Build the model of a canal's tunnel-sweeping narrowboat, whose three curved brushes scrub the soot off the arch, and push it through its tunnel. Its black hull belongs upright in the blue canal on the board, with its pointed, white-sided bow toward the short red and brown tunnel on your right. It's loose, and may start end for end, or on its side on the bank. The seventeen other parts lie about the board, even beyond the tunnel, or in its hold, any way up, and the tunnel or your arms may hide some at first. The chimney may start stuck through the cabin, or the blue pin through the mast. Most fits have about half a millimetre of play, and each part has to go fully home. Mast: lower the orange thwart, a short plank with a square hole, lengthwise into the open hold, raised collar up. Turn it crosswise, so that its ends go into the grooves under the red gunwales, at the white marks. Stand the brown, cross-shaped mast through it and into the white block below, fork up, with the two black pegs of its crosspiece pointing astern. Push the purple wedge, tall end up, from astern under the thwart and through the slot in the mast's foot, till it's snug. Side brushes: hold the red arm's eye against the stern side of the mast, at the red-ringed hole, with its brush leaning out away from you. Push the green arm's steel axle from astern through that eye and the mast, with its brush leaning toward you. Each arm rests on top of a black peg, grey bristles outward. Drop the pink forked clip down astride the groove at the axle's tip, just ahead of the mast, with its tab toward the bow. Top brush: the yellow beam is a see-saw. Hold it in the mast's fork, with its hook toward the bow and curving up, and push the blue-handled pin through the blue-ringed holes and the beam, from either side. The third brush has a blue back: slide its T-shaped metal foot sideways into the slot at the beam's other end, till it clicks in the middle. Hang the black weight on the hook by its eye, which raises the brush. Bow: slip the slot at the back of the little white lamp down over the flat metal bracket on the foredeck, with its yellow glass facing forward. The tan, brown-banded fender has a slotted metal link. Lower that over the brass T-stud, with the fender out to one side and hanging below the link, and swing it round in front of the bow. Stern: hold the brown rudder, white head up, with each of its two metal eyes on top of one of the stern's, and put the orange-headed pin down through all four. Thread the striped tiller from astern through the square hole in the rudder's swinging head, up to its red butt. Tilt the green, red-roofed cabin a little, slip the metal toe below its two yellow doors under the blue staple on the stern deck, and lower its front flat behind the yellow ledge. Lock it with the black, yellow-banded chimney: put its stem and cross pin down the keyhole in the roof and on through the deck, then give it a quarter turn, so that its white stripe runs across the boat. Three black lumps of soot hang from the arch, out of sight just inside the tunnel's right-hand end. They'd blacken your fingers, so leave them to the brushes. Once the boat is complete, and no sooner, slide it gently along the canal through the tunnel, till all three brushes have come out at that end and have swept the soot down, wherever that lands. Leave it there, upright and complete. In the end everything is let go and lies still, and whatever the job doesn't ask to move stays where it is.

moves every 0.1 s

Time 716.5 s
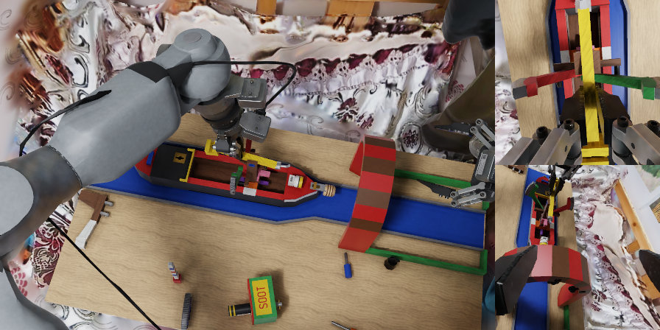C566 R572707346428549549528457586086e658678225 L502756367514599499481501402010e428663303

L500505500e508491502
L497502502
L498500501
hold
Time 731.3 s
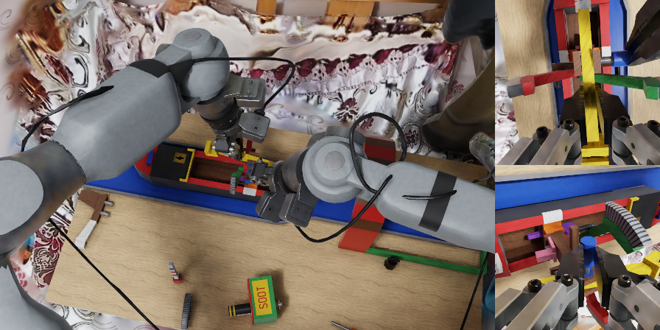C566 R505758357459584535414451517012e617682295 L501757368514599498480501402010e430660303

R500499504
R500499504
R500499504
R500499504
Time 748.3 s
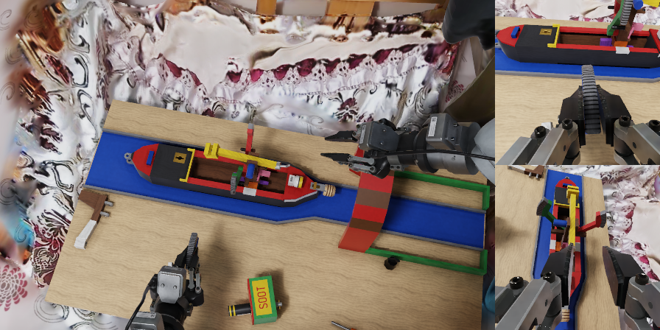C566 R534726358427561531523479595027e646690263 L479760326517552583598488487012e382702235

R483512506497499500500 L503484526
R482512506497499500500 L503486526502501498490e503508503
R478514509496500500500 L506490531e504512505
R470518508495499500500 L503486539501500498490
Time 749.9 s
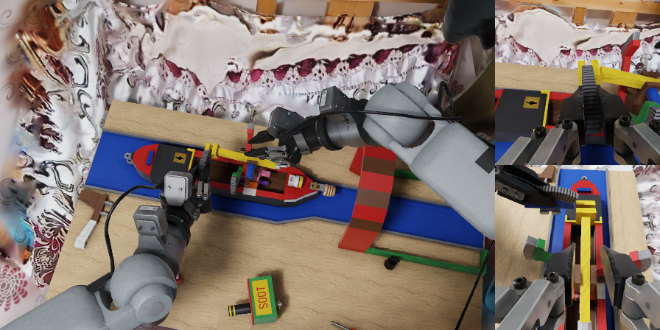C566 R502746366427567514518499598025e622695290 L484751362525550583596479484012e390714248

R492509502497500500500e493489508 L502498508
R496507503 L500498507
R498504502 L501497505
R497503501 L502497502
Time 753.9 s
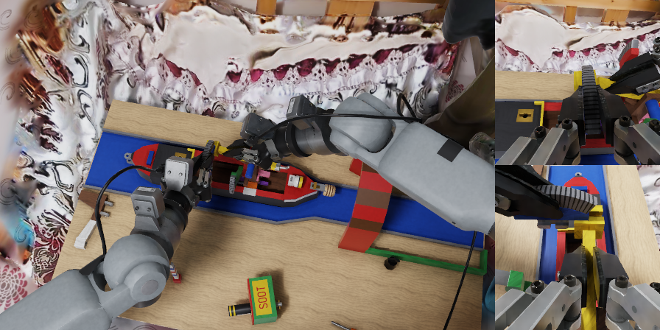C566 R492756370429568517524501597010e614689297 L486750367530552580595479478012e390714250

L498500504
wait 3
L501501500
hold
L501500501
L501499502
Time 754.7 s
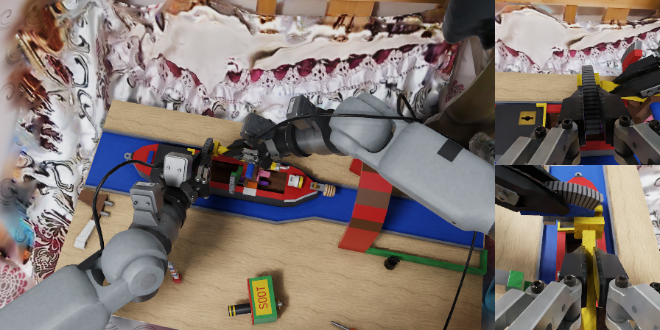C566 R492756370429568517524501597010e614689297 L485750368530553579595479477012e390713251

hold
hold
L501501500
hold
L501501500
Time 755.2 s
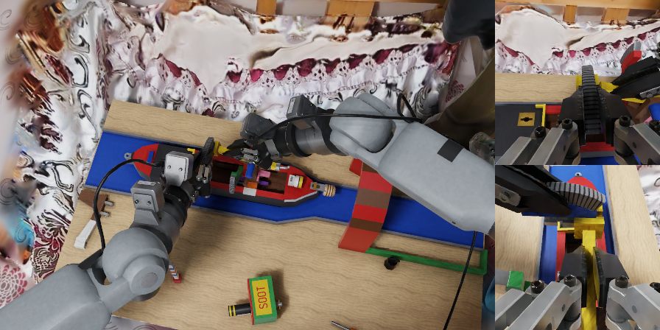C566 R492756370429568518524501597010e614689297 L486750368530553579595479478012e391714251

L500502500
L500502501
L499502501
L498501500
L498501500
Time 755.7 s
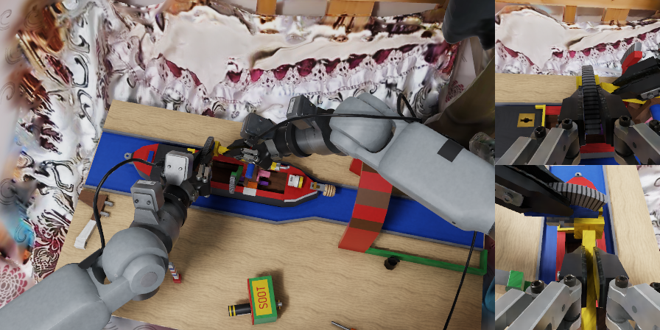C566 R492756370429568518524501597010e614689297 L486750368531553579595479477012e391714251

L498500500
L498499500
L498499500
L499498501
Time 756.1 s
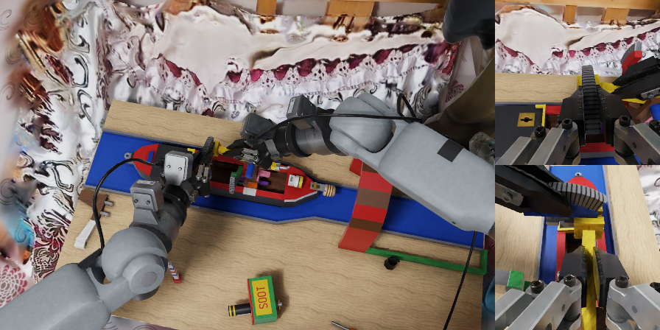C566 R492756370428568517524501597010e614689297 L486750368531553579595479477012e390713251

L500498501
L501498500
L502499500
L502500500
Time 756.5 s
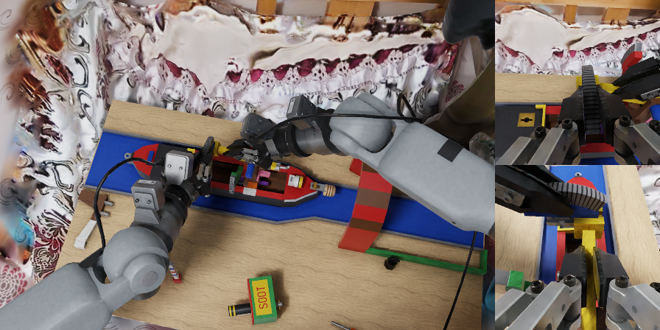C566 R492756370428568517524501597010e614689297 L486750368530553579595479478012e391714252

L501501500
L501502500
L501501501
L500501503
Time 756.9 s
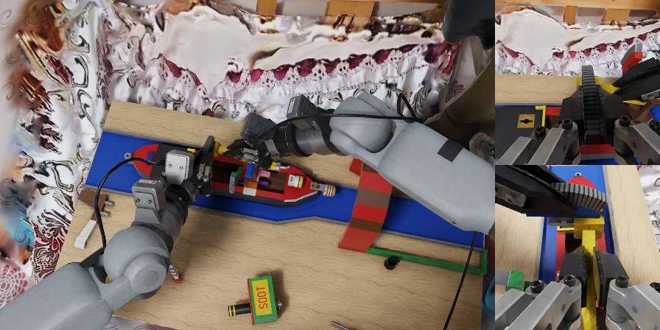C566 R492756370428568518524501597010e614689297 L486750369530553579595479478012e391714252

L500501502
hold
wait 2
L500500502501500500490
L501500505
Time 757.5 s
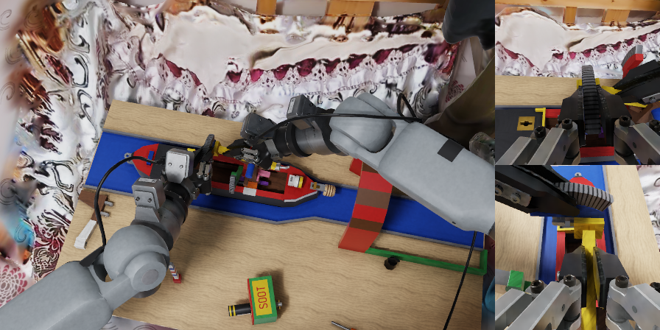C566 R492756370428568518524501597010e614689297 L486750370530552580595479477012e391714252

L501500505
L501500505
L501500506
L501500505
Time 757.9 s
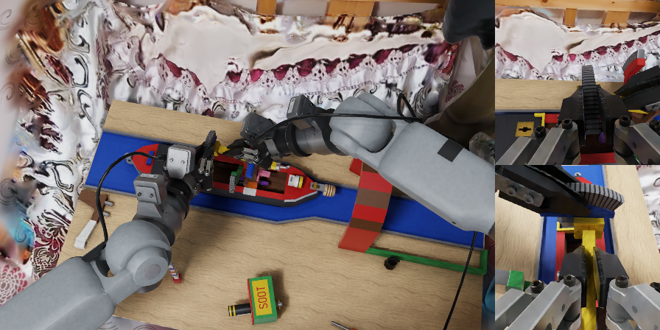C566 R492756370429568518525500597010e614689297 L486750372530552580595479477012e392715253

L501500503
L500501503
L500501503
L500500504
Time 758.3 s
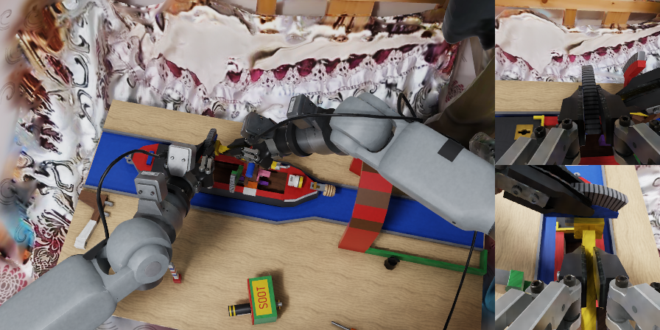C566 R492756370429568518525500597010e614689297 L487750373531552580595479477012e393716254

L500500504
L500500504
L500500504
L500499505
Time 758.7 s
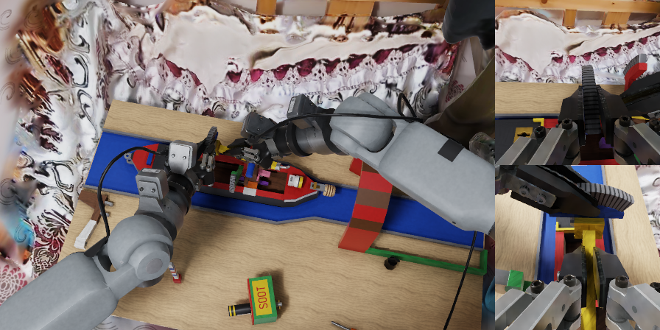C566 R492756370429568518525500597010e614689297 L487750374531552580595479477012e393716255

L499500502
L499500500
hold
hold
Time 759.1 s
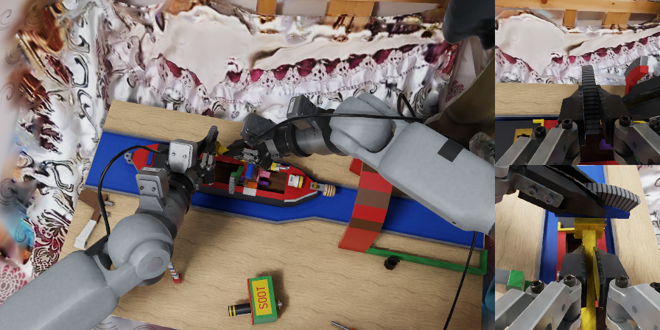C566 R492756369428568517524501597010e614689297 L487750374531552580595479477012e393716255

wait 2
L499500499501499500490
L500500498
L500501497
R502500501 L500500497
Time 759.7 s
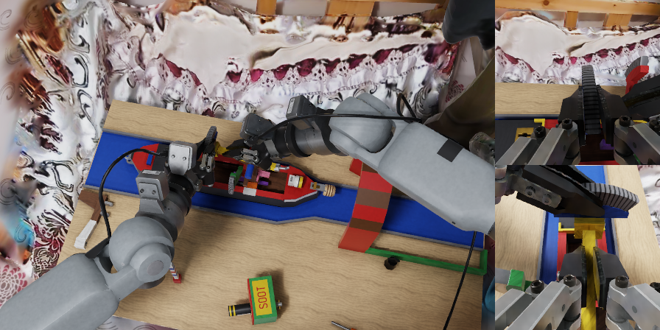C566 R492756369428568517524501597010e614689297 L487750374530551581595479478012e393716255

R502500501 L500500499
R501500501 L501500501
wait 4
R501500501500500500514 L500500500500500500517
R500500500500500500514 L500500500500500500517
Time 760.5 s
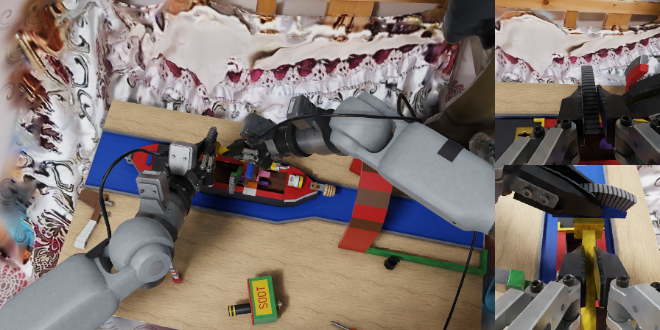C566 R492756370428568517524501597015e614689297 L487750374530551580595479478018e393716255

R500500500500500500512 L500500500500500500514
hold
hold
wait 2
R503497499 L499498496
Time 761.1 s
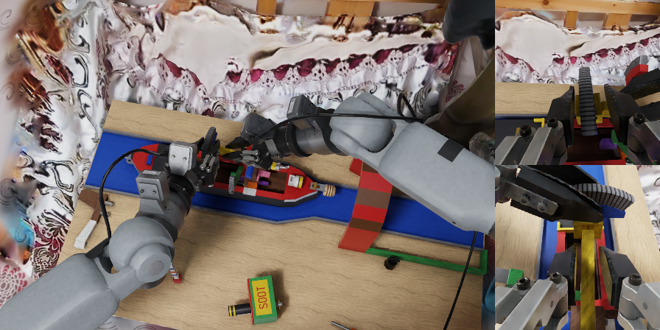C566 R492756370428568517524501597022e614689297 L487750373530551580595479478027e393716254

R506494498 L497496493
R508491498 L496494490
R507491497 L495493490
R506491497 L496494491
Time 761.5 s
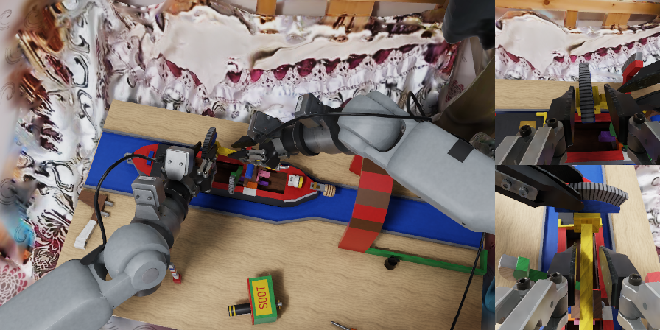C566 R495753369429568518524501597022e616687295 L486748370530552580595479478027e391714252

R505492498e504487499 L497495493
R503494499e502486500 L498497495
R504497499 L498497495
R504497498 L498497495
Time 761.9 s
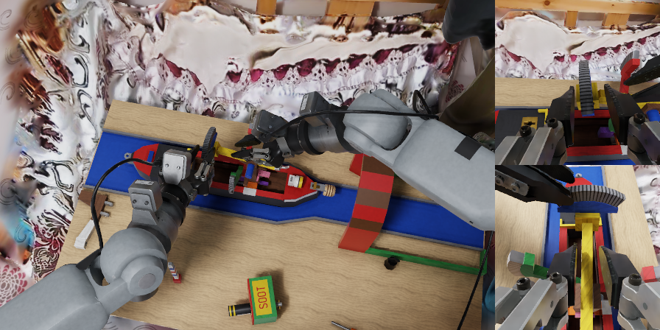C566 R497751368429568517524501597022e618684295 L485747368530552580595479478027e390712251

R504495499 L498496495
R503495499 L497496495
R502497499 L498497496
R500499499e500493500 L499499498
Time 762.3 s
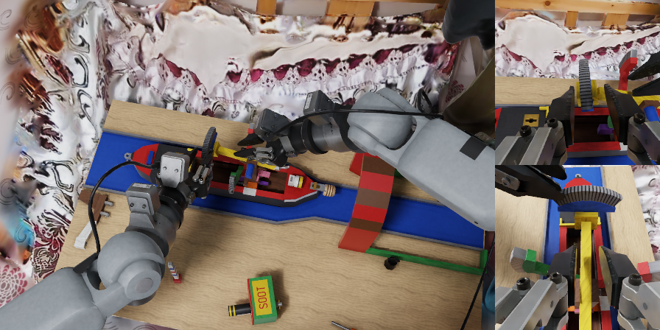C566 R498750368428568518524501597022e619683294 L484746366530551580595479478027e389711250

Re500494500
hold
hold
hold
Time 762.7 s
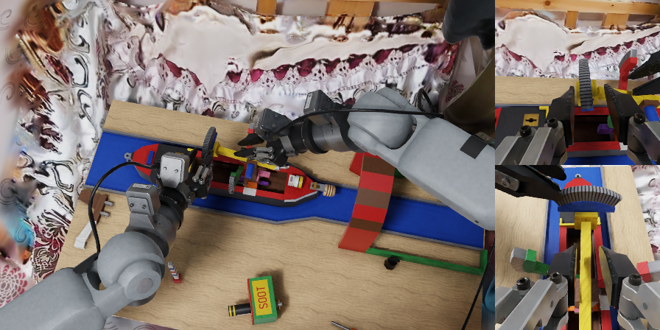C566 R498750368429568518524501597022e619682294 L484746366530551580595479478027e389711250

hold
hold
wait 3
R504492497500504500500 L498496494500501500500
R509485495499508499500 L496493489500502500500
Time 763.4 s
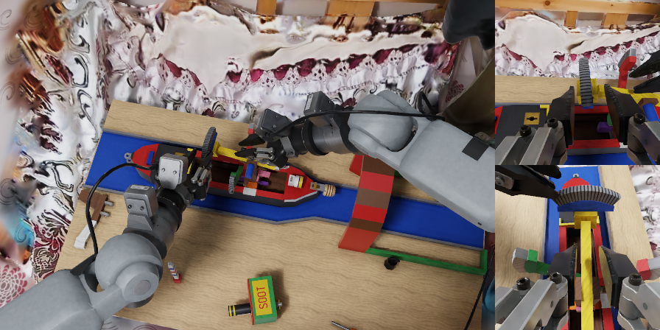C566 R499749368430568520529501596022e621681293 L484745365530551580595479477027e387709247

R516478488498511499500 L486488485501508501505
R519474483498513499500 L478485483502513502505
R516479483498510499500e520481482 L474488489502510504500
R513483482499508499500e517478484 L473491496501509503532
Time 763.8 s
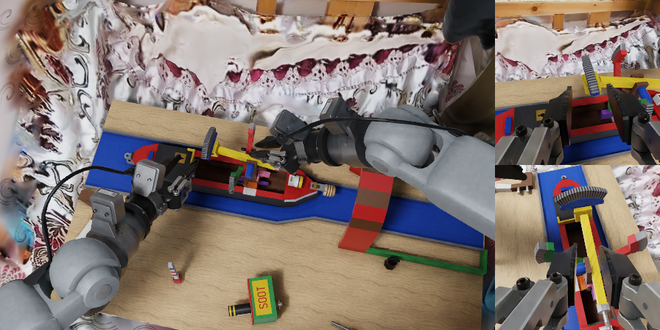C566 R506740363435570530545504589022e629677286 L477740359542551575590482462035e381694237

R520487483499510498500 L468492500501511502532
R524488480498512498500 L456492506502510503523
R512491486499506500500 L470496505501504503506
R511492484499505500500e510483486 L471497508501504502529
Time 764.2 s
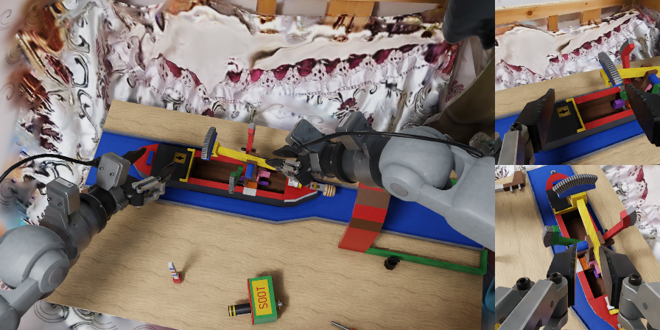C566 R514737357440572536556505582022e636673279 L466737359550551570585485450066e379682230

R520493483498510499500e513479481 L472495507501509501529
R527491480498512498500 L456494514501507503521
R515495484499506499500 L469495511501504502506
R515497484499506499506 L471495512502504502500
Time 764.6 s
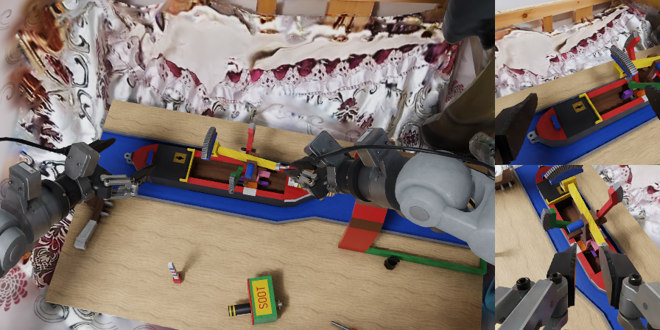C566 R522734352447573542567506574023e641668271 L455736361557551564579487440090e378680228

R523498482498510499506e512486478 L469495511501508502500
R527497477498511499505e514484473 L460493515501508502500
R517498485499507498500 L471494513502504501500
R516501484499507499500 L473494512502505501500
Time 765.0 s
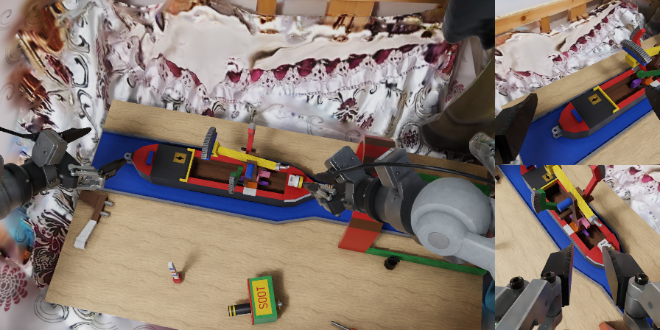C566 R531734345454575547577507564028e646664263 L444734364563552558572490431091e379683231

R524503481498510499500 L472494510501510501500
R528505476498512499500e512498472 L462492516502509501500
R526506476498511499500e511498474 L469492514502506501500e505525518
R527509475498511498500 L478494510502505501500e505521515
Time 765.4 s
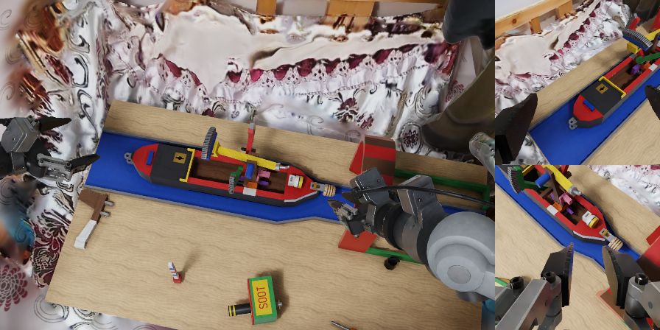C566 R543736338464578552587507550028e651665253 L434732367569553550562493422091e380690237

R527509478498512499505 L484495507501505500500
R524512477497512499505 L489497505
R525515479497512499500 L495496505
R523516479498511499500
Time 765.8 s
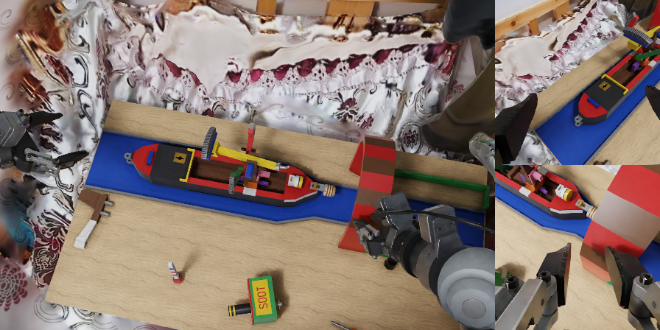C566 R554741330476580555594506533032e654668245 L431731368570553548559494420091e381693240

R523520480497512499500
R522524481497512499500
R521524483497512499500
R520527484497512499500
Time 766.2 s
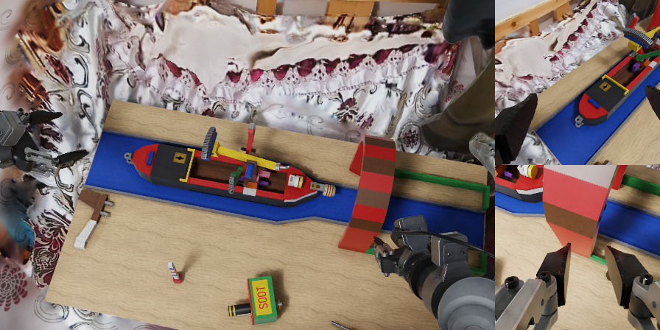C566 R564749324487582556599505515032e655671241 L431731368570552548559494420091e381693240

R519530486497512499500
R517531487497511499500
R514532490497511499500
R512535492496512499500
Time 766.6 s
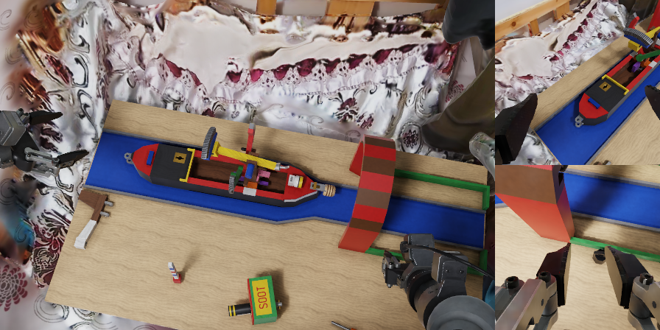C566 R571761321498583555600504498032e655673244 L431731368570552548559494420091e381693240

R512536494496512499500e495513522
R509523496498507499500e497512512
R505519499498505499500
R504519502499506499500
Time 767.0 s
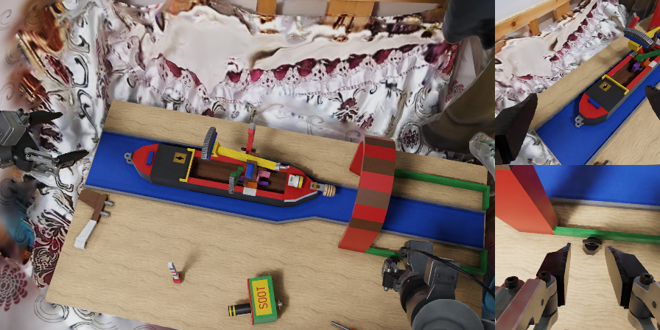C566 R574770320505585553599503486032e653676251 L431731368570552548559494420091e381693240

R504521501499506499500
R503518500499504499500
R503514500499503499500
R503510500499503500500
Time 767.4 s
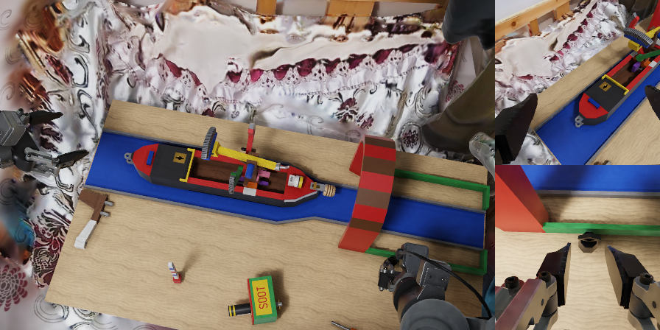C566 R575777320509585551598502481032e650678257 L431731368570552548559494420091e381693240

R502508501
R502508502499502500500
R501507502
R502507502
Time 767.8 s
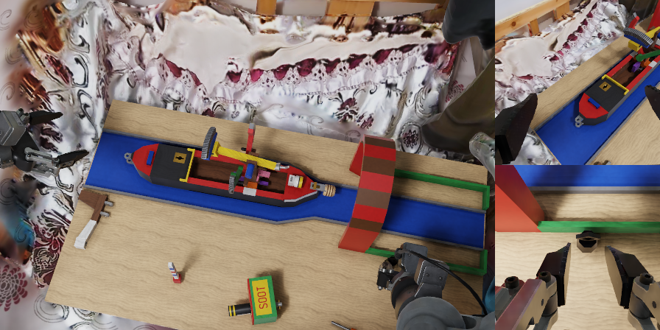C566 R575779320509586550598502479032e649679259 L431731368570552548559494420091e381693240

R502507502500502499500
R501506502
R500503501
hold
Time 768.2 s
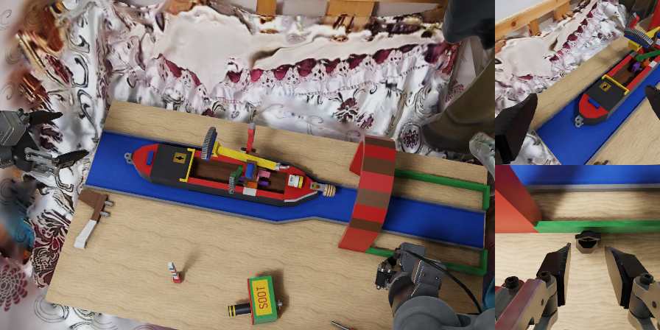C566 R575781321511586550597501477032e648680261 L431731368570552548559494420091e381693240

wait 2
R501505502
R501508504
R501511505
R502511506500499500500
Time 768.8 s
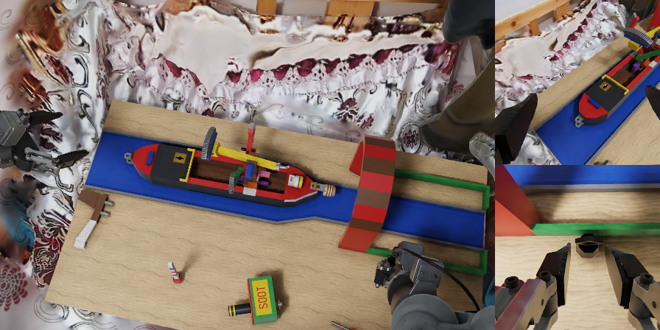C566 R575784323511586550597501477032e648680262 L431731368570552548559494420091e381693240

R502510505
R502508503
R501505502
R501505502
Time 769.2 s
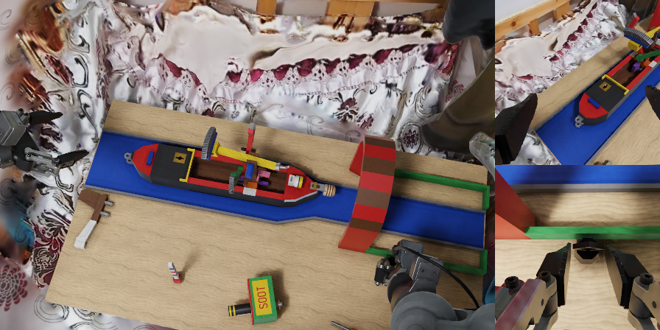C566 R576786324511586550597501478032e647681263 L431731368570552548559494420091e381693240

R500506503
R500506503
R501506503
R501504502500500500468
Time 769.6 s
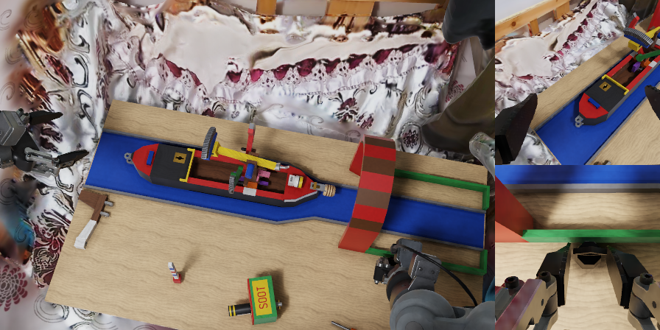C566 R576788325511586550597501478028e647682264 L431731368570552548559494420091e381693240

R501502500500500500468
R500500500500500500477
R499500500500500500477
R499500500500500500477
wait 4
R500493500
R500486501
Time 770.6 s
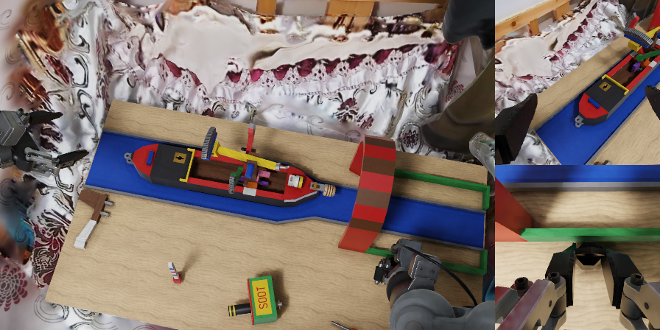C566 R576787325511586550597501477024e647681264 L431731368570552548559494420091e381693240

R498475501
R497470500501499500490
R486467490499493499490
R476467480497488498490
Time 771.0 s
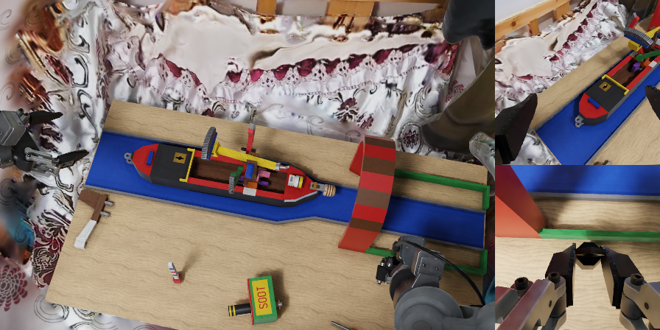C566 R574777321510587548599498483024e648677261 L431731368570552548559494420091e381693240

R467463477497484499490e501492497
R463461479497482498490e499490502
R462461485497481498490
R460462491497481498490
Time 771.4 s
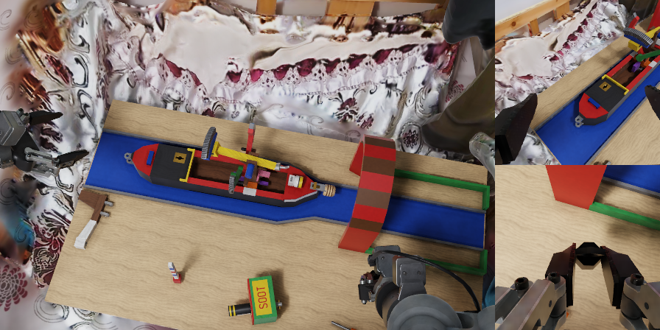C566 R559763312501590543600495508024e647673264 L431731368570552548559494420091e381693240

R463464499497482498490
R463466503497481497490
R465470511497482497490
R466472516497482498490
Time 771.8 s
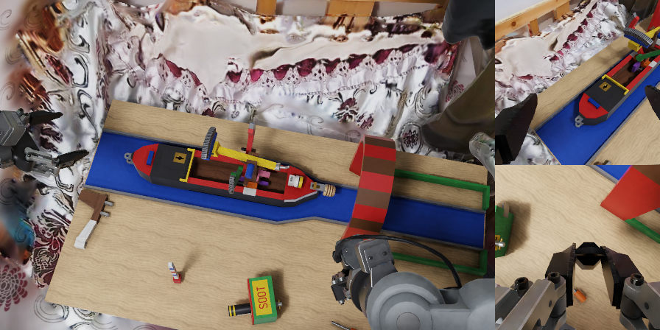C566 R545752311494593535593492535024e639664273 L431731368570552548559494420091e381693240

R470476521497483498490
R472479523497483498490e478472518
R483486517498490499490e484475510
R488489521498491498490
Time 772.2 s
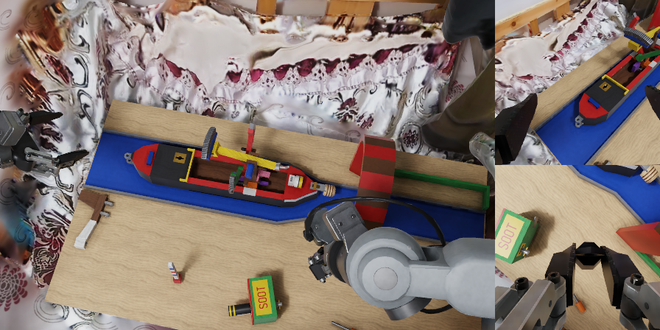C566 R535746317490595529584493554024e631654279 L431731368570552548559494420091e381693240

R482491524496486497490
R486492521499491498490
R496493528500491496490e453422491
R488498528496485497490e423403486
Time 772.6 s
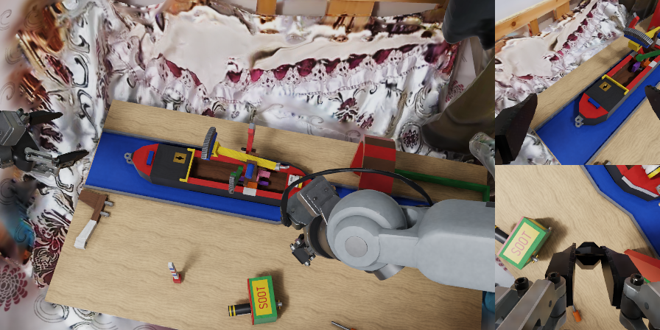C566 R525745322486597521572496569024e618636280 L431731368570552548559494420091e381693240

R500495530499490495490e433422485
R505496538499490495490e437448490
R500500540498487496490
R501501531499492497490
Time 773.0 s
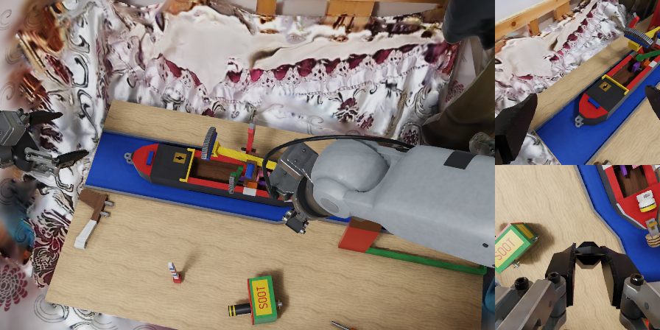C566 R524744334487598516559495581024e595616279 L431731368570552548559494420091e381693240

R502505529498492498490e470498510
R501510531496487497490e469505517
R503508532498490497490
R505510531498492498490
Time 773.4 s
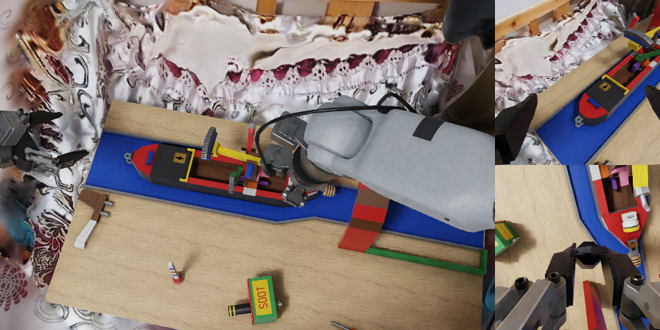C566 R523748344488599509545497589024e585619284 L431731368570552548559494420091e381693240

R506514530497490498490e480517520
R506515531497490498490e478518520
R505508521499495499490
R505507517499497500490
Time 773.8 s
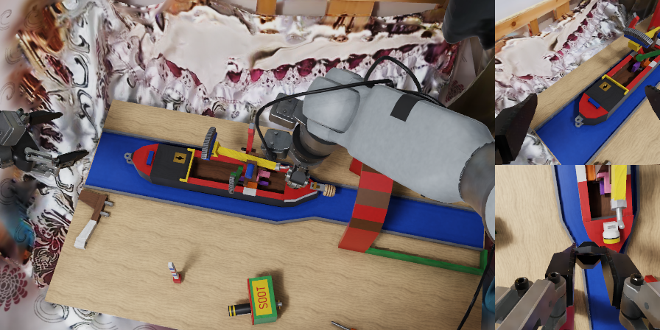C566 R525753353489599504534499594024e579625291 L431731368570552548559494420091e381693240

R506508514499495499490
R507510515499495498490
R505507512499496499490
R504506511499497500490
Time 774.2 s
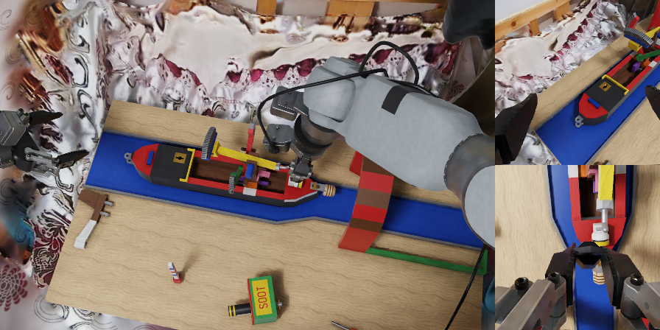C566 R527756357490600502527501596024e577629294 L431731368570552548559494420091e381693240

R504504509
R503503506
R501503504500499499490
R500504503
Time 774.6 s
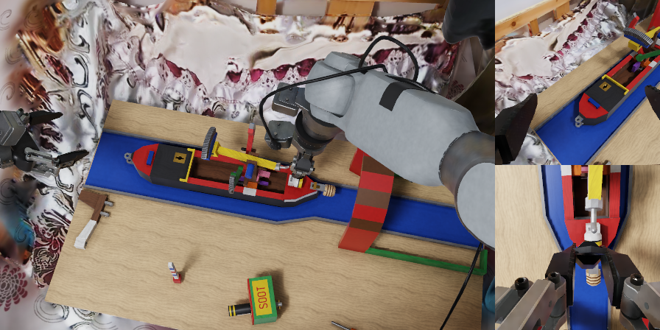C566 R527758359491600501526501597024e576631296 L431731368570552548559494420091e381693240

R499505503e504508505
R500505503500499500490e506509505
R498504503
R499501502
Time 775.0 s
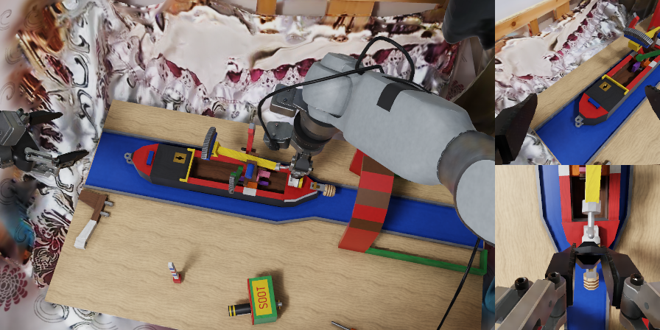C566 R527760360491600501525501597024e577634297 L431731368570552548559494420091e381693240

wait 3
R498501501
R497503502
R497504501
R498502501
